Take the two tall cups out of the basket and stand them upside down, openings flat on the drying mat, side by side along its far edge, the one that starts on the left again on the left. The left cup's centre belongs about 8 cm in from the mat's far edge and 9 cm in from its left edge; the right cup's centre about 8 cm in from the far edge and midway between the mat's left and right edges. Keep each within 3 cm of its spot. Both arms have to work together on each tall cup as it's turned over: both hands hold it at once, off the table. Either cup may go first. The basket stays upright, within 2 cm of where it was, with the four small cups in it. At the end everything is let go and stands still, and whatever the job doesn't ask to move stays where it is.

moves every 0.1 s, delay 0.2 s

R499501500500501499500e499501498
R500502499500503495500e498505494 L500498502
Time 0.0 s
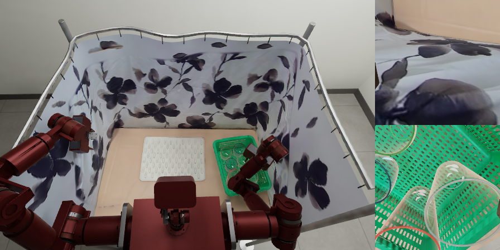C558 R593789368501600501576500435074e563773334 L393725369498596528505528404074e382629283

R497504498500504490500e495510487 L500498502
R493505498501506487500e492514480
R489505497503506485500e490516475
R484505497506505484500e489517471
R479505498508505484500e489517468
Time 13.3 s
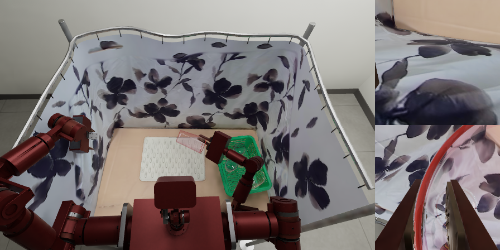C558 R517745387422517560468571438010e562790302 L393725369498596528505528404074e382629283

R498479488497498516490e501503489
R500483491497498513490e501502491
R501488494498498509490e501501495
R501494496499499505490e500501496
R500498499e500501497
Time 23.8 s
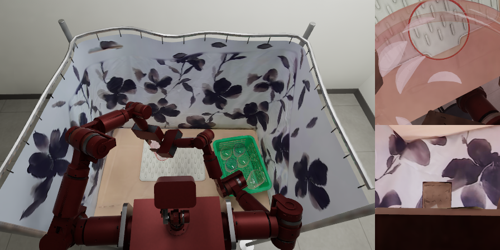C558 R458762385422557527468501405073e548771328 L462763384528596489590470468069e414657336

R500500500500500500481
R500500499500500500481
R500500500500500500486
R500500500500500500486
R500500500500500500486
hold
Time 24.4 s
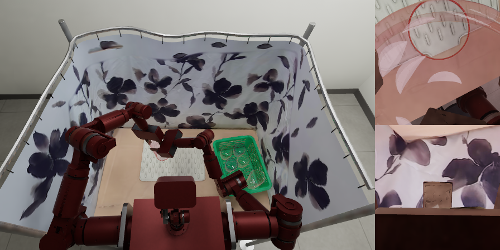C558 R458762385422557527468501405069e548771328 L462763384528596489590470468069e414657336

hold
L499500500500500500514
L499500501500500500506
hold
Re505500504 Le495502502
Re505500504 Le495501502
hold
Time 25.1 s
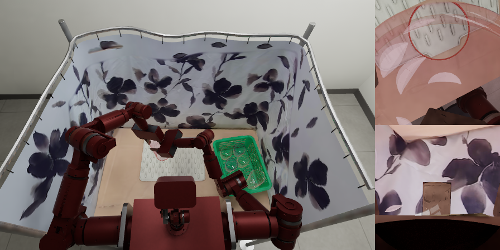C558 R458762385422557527468501405069e548771328 L462763384528596490590471468075e414657336

hold
hold
L496486502e496495497
L488459505e490485489
L487454505e489484487
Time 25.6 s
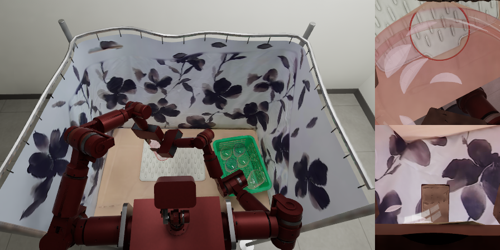C558 R458762385423557527468501405069e549771329 L461762384528596490590471468075e413657336

L494478502e494492494
L499496501
hold
hold
hold
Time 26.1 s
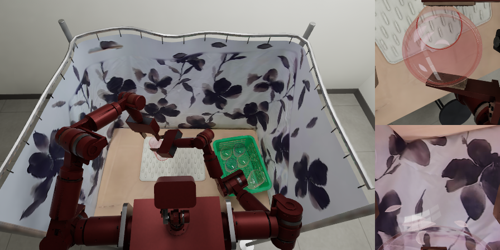C558 R458762385423557527468501405069e549771329 L458749386528596490590470468075e410653332

R499501501e500500500
R495503504500501502490e501501499
R489506508501501503490e501503498
R486510511501502504490e502503498
R484514514501503505490e503505497
R483518517502503505490e503505497
R483520520502504506490e504506497
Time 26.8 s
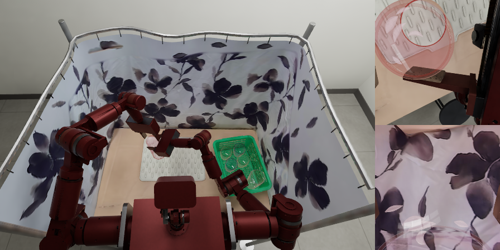C558 R453765389420552530465500406069e550772328 L458749386528596490590470468075e410653332

R485523522502506507490e504506496
R488527523502507506490e505507495
R493530523502508505490e504506495
R497531523503509505490e505507495
R501530523503509505490e505506496
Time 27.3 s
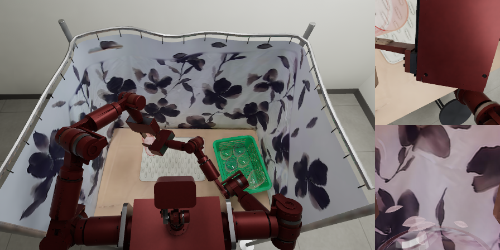C558 R445778401419542540455498411069e552775326 L458749386528596490590470468075e410653332

R506530522503509504490e504505496
R509528519503509503490e504505496
R510525516503508502490e503504497
R510520513502506501490e502503498
R508515509502505500490e501502498
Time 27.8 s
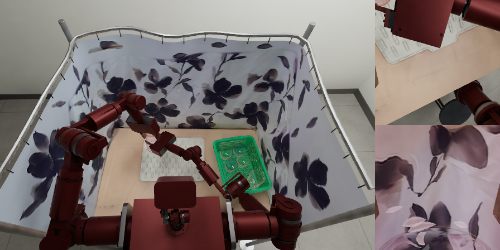C558 R446794413424533556440499420069e555779324 L458749386528596490590470468075e410653332

R505509506501503500490e501501499
R502503502e500500500
hold
hold
hold
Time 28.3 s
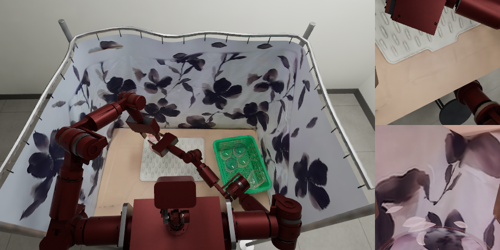C558 R449800416427532561435499424069e555779323 L458749386528596490590470468075e410653332

hold
R500504500
R500509500
R500509500
R500507500
R500505500
R500504500
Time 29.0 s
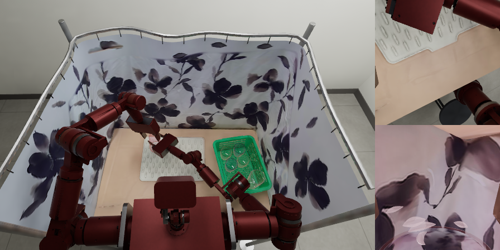C558 R449803416427532561435499424069e556780324 L458749386528596490590470468075e410653332

R500502500500500500514
R500500500500500500505
hold
hold
hold
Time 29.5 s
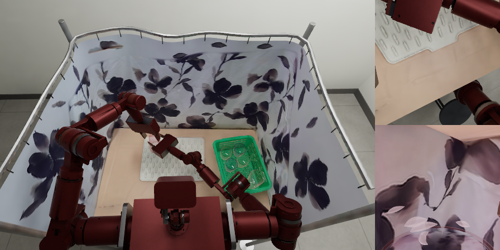C558 R449805416427532561435499424075e556780324 L458749386528596490590470468075e410653332

hold
R503497498
R506494495
R508494494
R508493493
R507493493
R507494494
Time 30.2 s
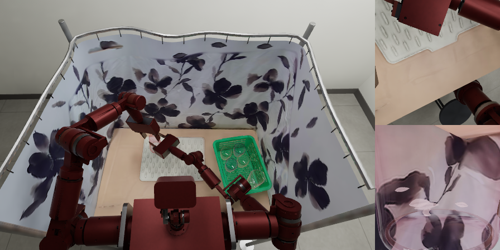C558 R452801414427531561436500424074e557782321 L458749386528596490590470468075e410653332

R507494494
R507494494
R507493494
R507493494
R504497496e497503491
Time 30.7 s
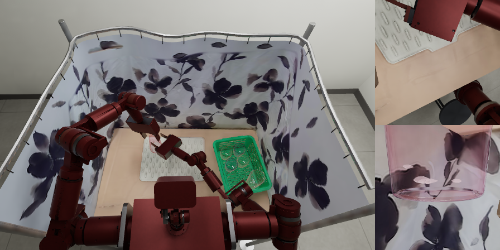C558 R455797411427531561436500423074e559785317 L458749386528596490590470468075e410653332

Re496501494
hold
hold
hold
hold
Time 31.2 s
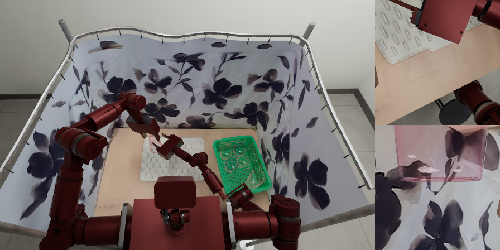C558 R457796410427531561435500424074e559786314 L458749386528596490590470468075e410653332

hold
R501500500501500499500e500500499
R503500500503499496500e500500500
R505501500505497492500e501500500
R509502501507496488500e501500500
R514503501508496484500e501500500
R519504502510495480500e502500500
R525505504511494477500e502500500
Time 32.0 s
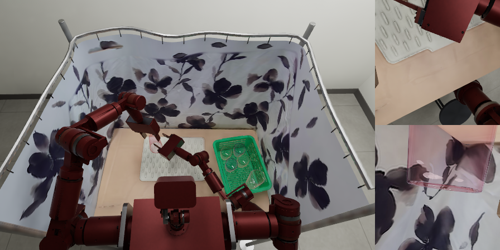C558 R460797410429536561440516421074e559786314 L458749386528596490590470468075e410653332

R533506506511495474500e503501500
R540507508511495471500e503501500
R549507509510495469500e503501500
R558506509509496468500e504501500
R567505508507498467500e504501500
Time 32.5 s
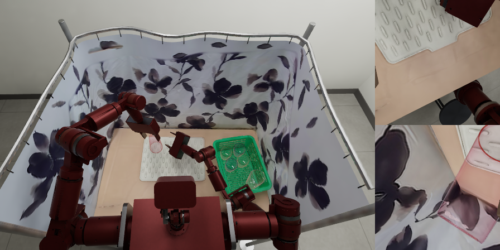C558 R477800414444553564468558425074e560786314 L458749386528596490590470468075e410653332

R575503506504499466500e504501500
R582501502501500466500e504500501
R587499496498502467500e504501500
R590497488495503468500e504501500
R591494480491505470500e504501501
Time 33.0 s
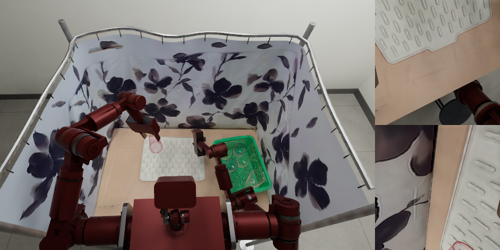C558 R517802418482570569516571432074e562786315 L458749386528596490590470468075e410653332

R589493472489507473500e504500501
R584492464487507477500e504501500
R577492457485508481500e504500501
R568491452484509485500e504500501
R559492449484510488500e503500501
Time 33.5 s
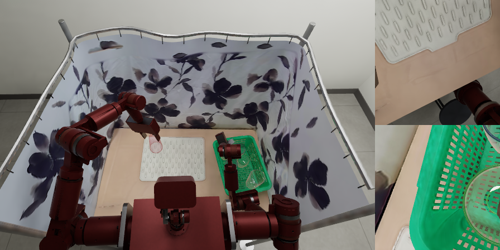C558 R565798406528579555541542419074e565787315 L458749386528596490590470468075e410653332

R549493448484510492500e503500501
R539495449485509495500e503500501
R530496452487509498500e503501500
R522496457489508500500e503500500
R515497464491506501500e503500500
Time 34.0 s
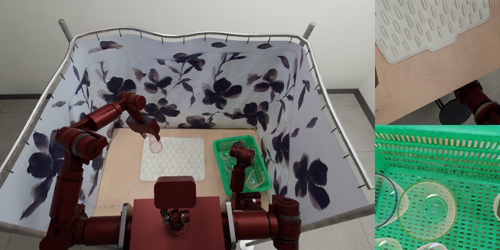C558 R594795380550583524532508406074e566787315 L458749386528596490590470468075e410653332

R510499471493505501500e502501500
R507499479495504501500e501500500
R503500488497502501500e501500500
R501500496e500500500
hold
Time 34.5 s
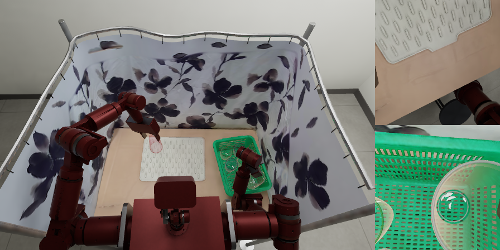C558 R601794364551586507523495403074e567787315 L458749386528596490590470468075e410653332

hold
hold
hold
R501505500500500500492
R500511500500500500492
R500513499500500500486
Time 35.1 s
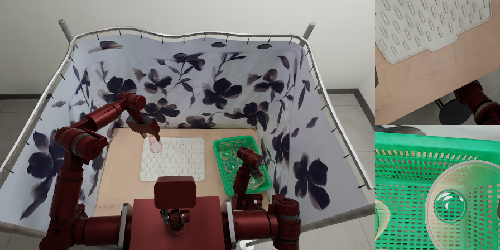C558 R602794364551586507523494403071e568787315 L458749386528596490590470468075e410653332

R500512499500500500487
R500512500500500500485
R500513500500500500487
R500513499500500500485
R500512499500500500487e510505493
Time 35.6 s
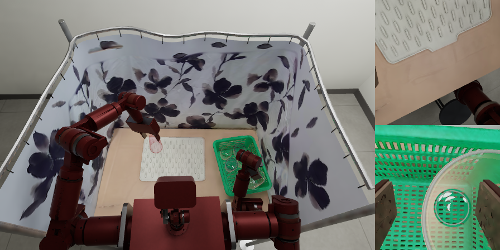C558 R602800364551586507523495403045e568790310 L458749386528596490590470468075e410653332

R500512500499500500484e512505495
R501512500499500499487
R500509500
R500506500
R500502500500500500479
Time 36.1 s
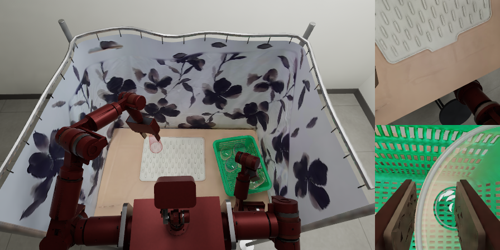C558 R602807363551586506522494403021e570792306 L458749386528596490590470468075e410653332

R500500500500500500480
R500500500500500500491
R500500500500500500491
R500500500500500500491
R500495501
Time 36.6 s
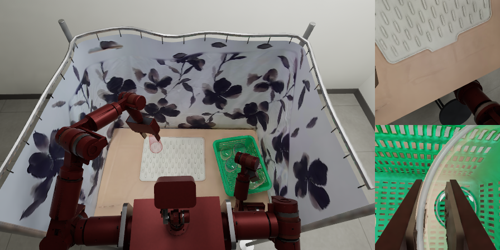C558 R602808363551586506522494403009e571792306 L458749386528596490590470468075e410653332

R500489501
R500487502e507498512
R500487503e506497513
R500487504
R499487504
R499488505
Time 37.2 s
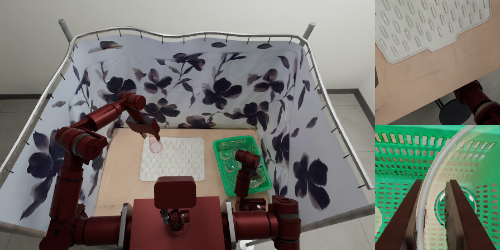C558 R602803364551586506522493403009e572790310 L458749386528596490590470468075e410653332

R500488505
R500488505
R499488506
R499488506e491493510
R499488506e489492509
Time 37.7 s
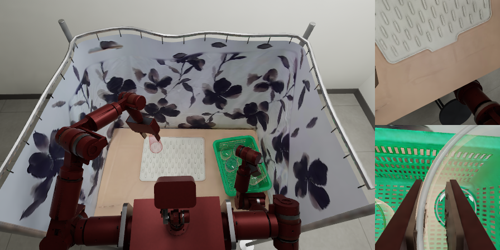C558 R601796367551586506523494403009e571787317 L458749386528596490590470468075e410653332

R499488506
R500488506
R499489506
R499489506
R500489506e492491510
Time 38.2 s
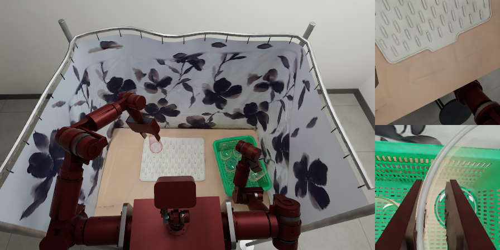C558 R601789370551586506522494403009e568783323 L458749386528596490590470468075e410653332

R500488507e490491509
R498489508502499504491
R499489508503498507491
R499490508503497511491
R499490508504496515491
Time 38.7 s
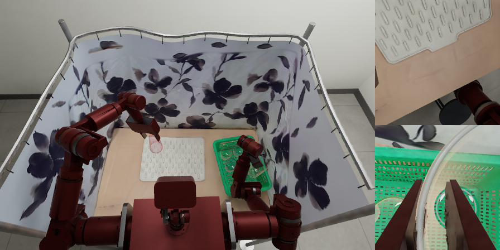C558 R600783374548587508524495403009e566779329 L458749386528596490590470468075e410653332

R499490509504496516491
R499490509505496516491e496481517
R499490509505496516491e495480517
R498491510504497516491
R499495506502498509491
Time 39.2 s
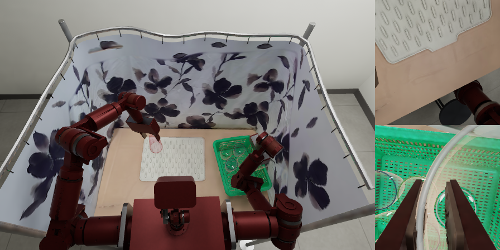C558 R600778378520597516531509405009e567771338 L458749386528596490590470468075e410653332

R500498501
hold
hold
hold
R500500501e499501499
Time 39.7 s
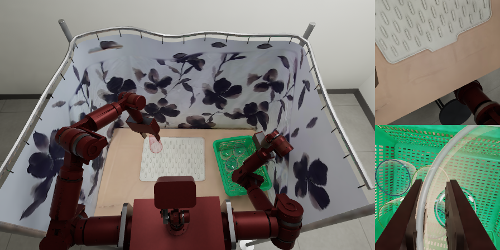C558 R599776380509598519532515406010e568767342 L458749386528596490590470468075e410653332

R500501504502500499491e499502498
R498502508504500499491e499505495
R497503512505499499491e499506494
R495503515507498499491e499508492
R492503518509498500491e498510490
R489502521510498500491e498510489
R484502523512497501491e498512487
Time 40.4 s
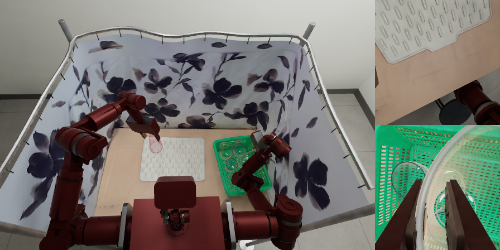C558 R597777386510595528534524409010e567770339 L458749386528596490590470468075e410653332

R479501524513497504491e498513485
R474499524513497506491e498512485
R468497524514497508491e497513483
R462495522515496511491e497513481
R456492518515496513491e497513480
